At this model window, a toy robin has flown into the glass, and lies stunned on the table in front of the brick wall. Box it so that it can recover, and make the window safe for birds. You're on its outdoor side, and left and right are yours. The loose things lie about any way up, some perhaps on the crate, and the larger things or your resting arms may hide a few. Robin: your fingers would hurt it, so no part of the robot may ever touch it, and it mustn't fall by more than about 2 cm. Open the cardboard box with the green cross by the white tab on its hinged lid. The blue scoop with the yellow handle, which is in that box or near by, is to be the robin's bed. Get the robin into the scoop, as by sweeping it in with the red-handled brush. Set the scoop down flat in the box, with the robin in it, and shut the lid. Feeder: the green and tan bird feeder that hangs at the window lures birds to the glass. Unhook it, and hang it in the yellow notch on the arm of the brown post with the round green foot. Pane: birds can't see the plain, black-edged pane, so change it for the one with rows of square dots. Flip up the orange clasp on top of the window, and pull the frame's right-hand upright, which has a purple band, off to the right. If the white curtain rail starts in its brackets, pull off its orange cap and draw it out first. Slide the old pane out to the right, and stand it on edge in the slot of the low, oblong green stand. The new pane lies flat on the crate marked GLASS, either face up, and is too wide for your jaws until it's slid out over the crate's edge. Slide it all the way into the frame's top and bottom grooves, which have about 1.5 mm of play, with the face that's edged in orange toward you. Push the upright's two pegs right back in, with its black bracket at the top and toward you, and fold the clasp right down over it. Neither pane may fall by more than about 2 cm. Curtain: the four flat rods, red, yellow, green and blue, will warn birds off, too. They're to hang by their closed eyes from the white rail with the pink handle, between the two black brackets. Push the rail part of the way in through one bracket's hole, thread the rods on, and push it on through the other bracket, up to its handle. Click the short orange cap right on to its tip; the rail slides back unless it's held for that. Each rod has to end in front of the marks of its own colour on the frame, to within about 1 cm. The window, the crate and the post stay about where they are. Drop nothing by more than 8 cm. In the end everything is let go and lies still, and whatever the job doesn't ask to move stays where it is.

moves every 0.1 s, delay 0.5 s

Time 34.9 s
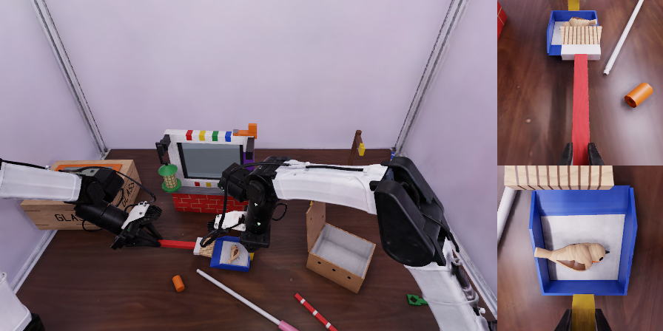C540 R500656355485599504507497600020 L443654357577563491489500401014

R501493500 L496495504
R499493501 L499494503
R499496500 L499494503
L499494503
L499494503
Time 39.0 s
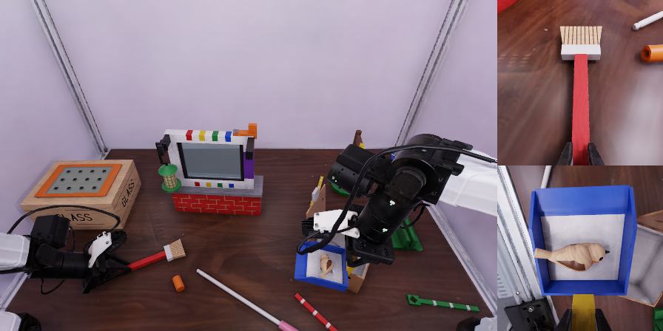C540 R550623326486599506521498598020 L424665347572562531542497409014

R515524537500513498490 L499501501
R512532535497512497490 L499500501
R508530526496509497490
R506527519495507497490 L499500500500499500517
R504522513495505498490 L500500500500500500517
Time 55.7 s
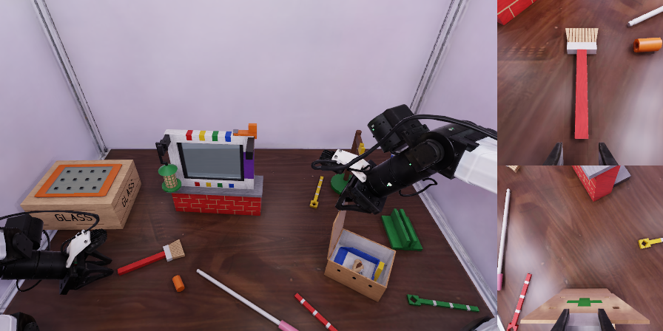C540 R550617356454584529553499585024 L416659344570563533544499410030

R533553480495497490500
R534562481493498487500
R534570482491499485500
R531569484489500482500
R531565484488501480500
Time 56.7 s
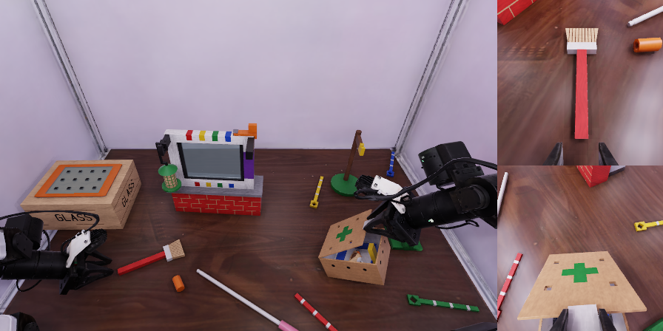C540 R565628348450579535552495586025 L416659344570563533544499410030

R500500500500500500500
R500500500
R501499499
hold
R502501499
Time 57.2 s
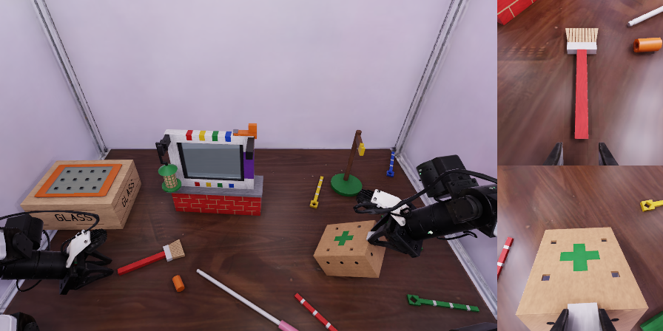C540 R568633347453581535552494585025 L416659344570563533544499410030

R503501500
R503501500
R504502497
R504504494499499498500
R505505492498499498500
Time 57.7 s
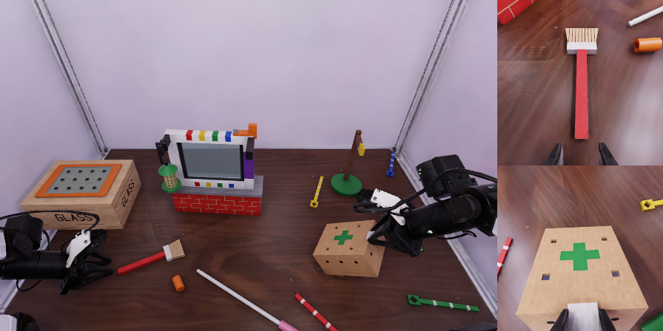C540 R568634347453581534553495585025 L416659344570563533544499410030

R506506489497498498500
R507507487496498498500
R506507489497498498500
R507507489498498498500
R508507489498497498500
R508508489498498498500
R508509489498498498500
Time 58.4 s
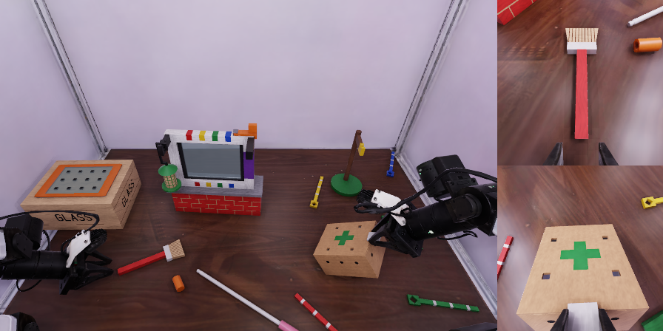C540 R568634346453582533553495585025 L416659344570563533544499410030

R508510489498498498500
R508510489498498498500
R508512489498498498500
R509514489498498498500
R508514490498498498500
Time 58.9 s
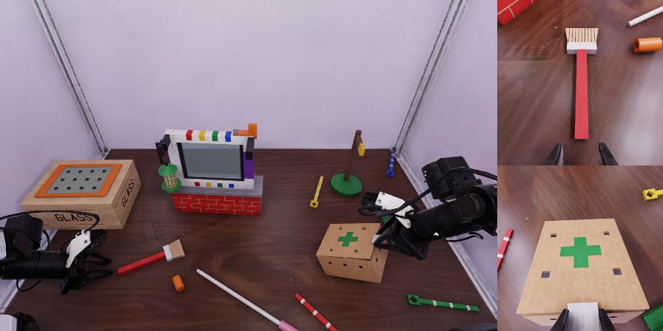C540 R571634345455583532553496585025 L416659344570563533544499410030

R508515489498498498500
R508516489498497497500
R508516489498498497500
R508516489498498497500
R508517489498498497500
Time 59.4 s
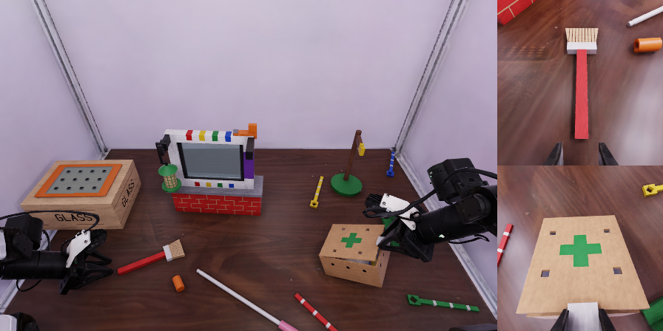C540 R573635344455583532553496585025 L416659344570563533544499410030

R508516490498498498500
R508517490498498498500
R508517490498498498500
R507516491498498498500
R507515492498498497500
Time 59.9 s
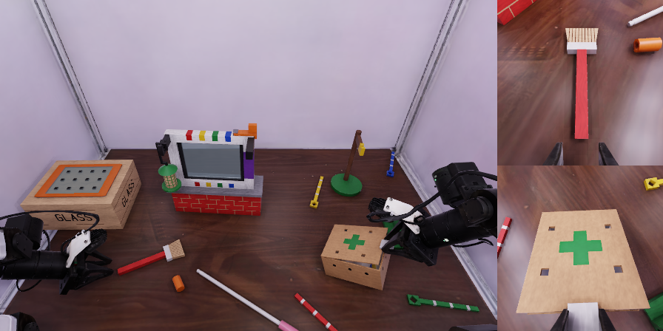C540 R575636342456584532552495585025 L416659344570563533544499410030

R507515492499498497500
R506515492
R507516493
R508516494
R507514496500499498500
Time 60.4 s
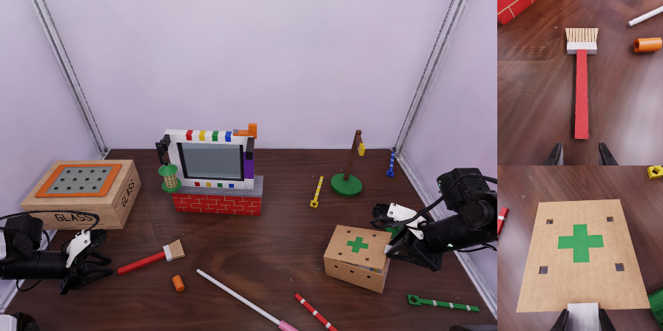C540 R577639341457585530552496585025 L416659344570563533544499410030

R506514497
R506514498502499498500
R506513499502499498500
R506513500502499498500
R505511500503499498500
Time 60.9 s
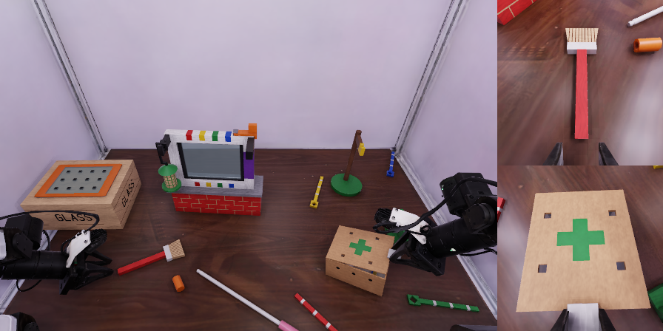C540 R579641340458586530552496585025 L416659344570563533544499410030

R506512500503499498500
R507514499
R507514498501499498500
R507514498
R508515498
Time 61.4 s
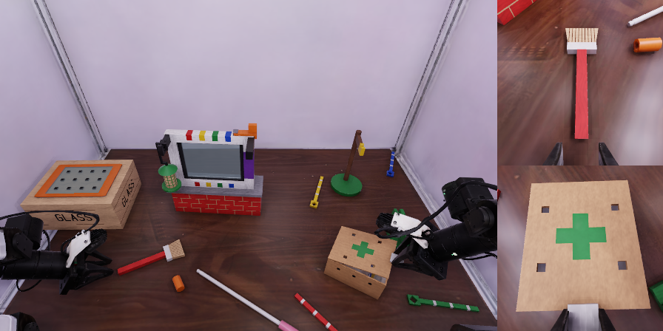C540 R581644339459587529552496585025 L416659344570563533544499410030

R508516497500499497500
R507515497
R508516496500500497500
R508517494500501497500
R508516494499501497500
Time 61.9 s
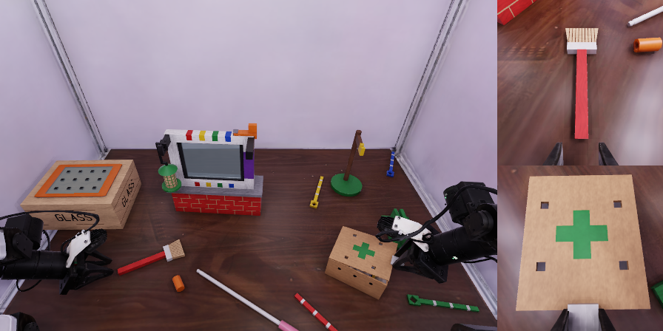C540 R582646338459587529551495586025 L416659344570563533544499410030

R507513495500500497500
R506510495500500497500
R505510495
R505509495
R505509495
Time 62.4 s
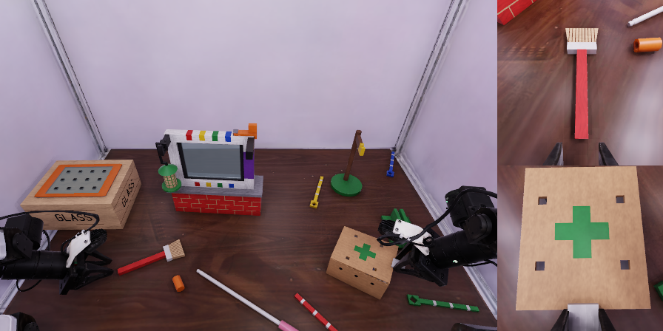C540 R583649338459587529552495585025 L416659344570563533544499410030

R505508496
R503506496
R503505497
R503505497
R503505497498500498500
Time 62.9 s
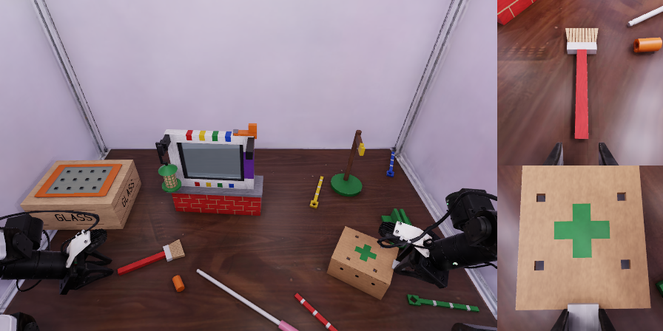C540 R584650338460587530552495585025 L416659344570563533544499410030

R503505497498500498500
R503503496498500498500
R503500496498500498500
R503500496497500498514
R503500496497500498514
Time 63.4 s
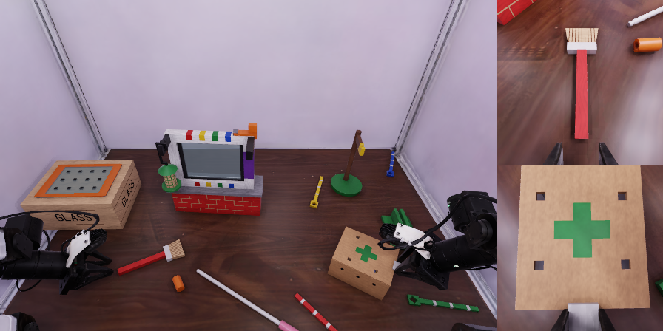C540 R584650338460586531552493585025 L416659344570563533544499410030

R502500496497501499510
R496497497498500503500
R494496498498500505500
R492495498498500505500
R494497497496500503500
R496498498494500501500
R498499499494500500500
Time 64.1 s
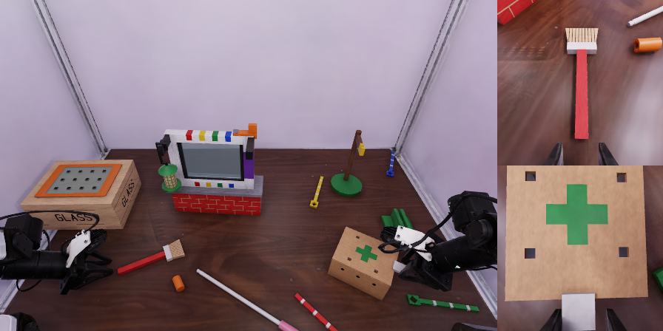C540 R587651337466589530552491585037 L416659344570563533544499410030

R499497504495500500500
R499496507496500500500
R498494508
R498493508
R498492506
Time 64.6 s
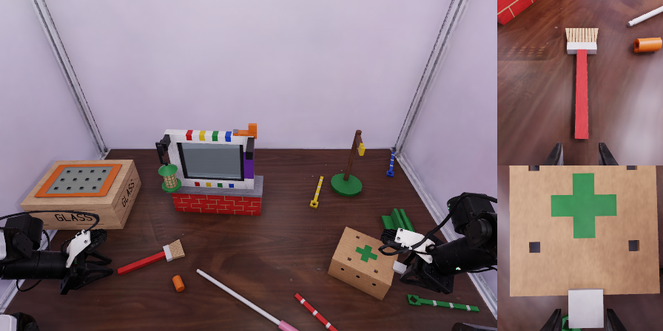C540 R587653335466591525552496585037 L416659344570563533544499410030

R499493506
R499493506
R499493506
R499494506502501500495
R499496503501501500495
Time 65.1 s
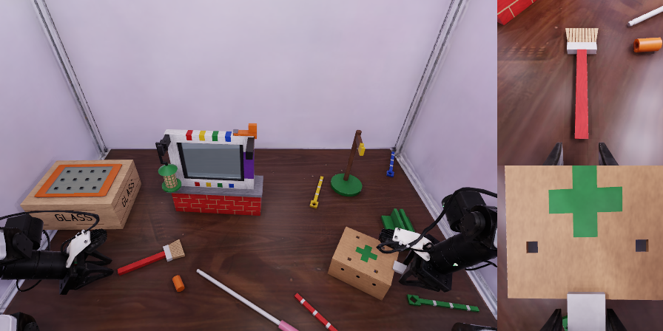C540 R587654335465592519551501586037 L416659344570563533544499410030

R499498501500501500495
R500499501501500500495
R500499501501500500495
R500500500501500500495
R500500500501500500495
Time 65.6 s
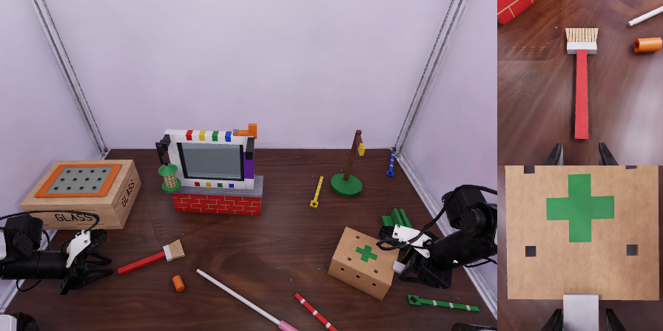C540 R587652336466592521552500586034 L416659344570563533544499410030

R500500500501500500495
R500500500500500500495
R500501500500500500495
R500501500500500500495
R500501500500500500495
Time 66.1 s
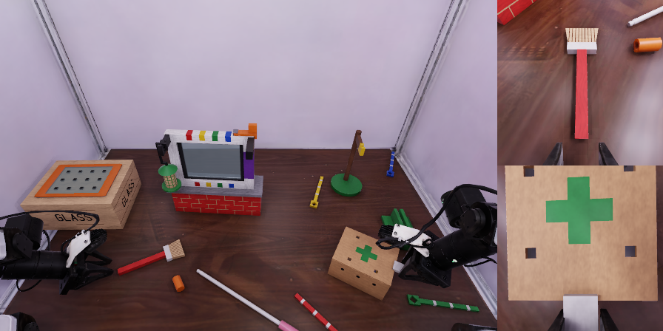C540 R586652337466592521552500585026 L416659344570563533544499410030

R500501500500500500509
hold
hold
hold
R499500503501501500500
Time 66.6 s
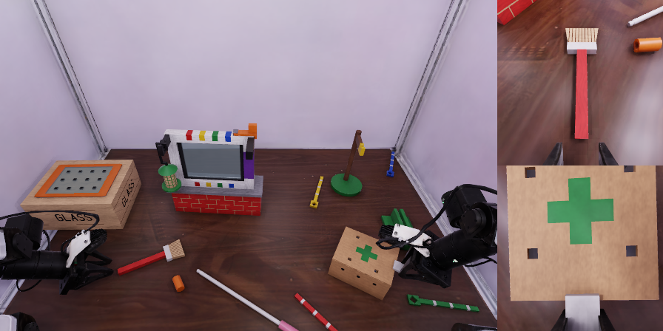C540 R586652336466592521552500585024 L416659344570563533544499410030

R497500506501503500500
R496499508502504500500
R495499511503505501500
R496498510503505501500
R495499510503504501500
R493499509503502501500
R492499508503501501500
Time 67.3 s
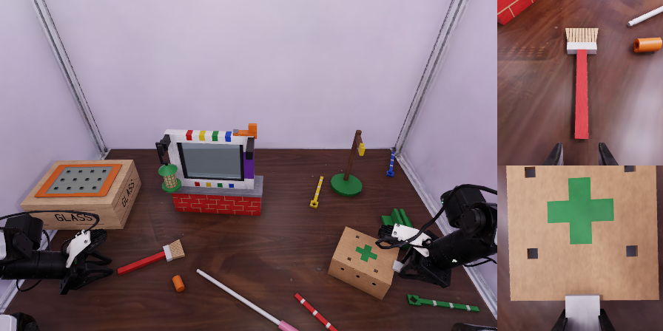C540 R586652337466592521553500585024 L416659344570563533544499410030

R490499508503501501500
R490499508503501501500
R490499507
R490499507
R490499507
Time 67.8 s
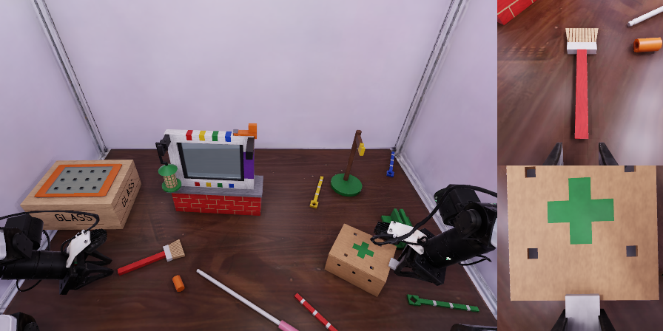C540 R584652338467592522555500583024 L416659344570563533544499410030

R489499507
R489500506
R489500505501500501500
R490501504
R491501502500498501500
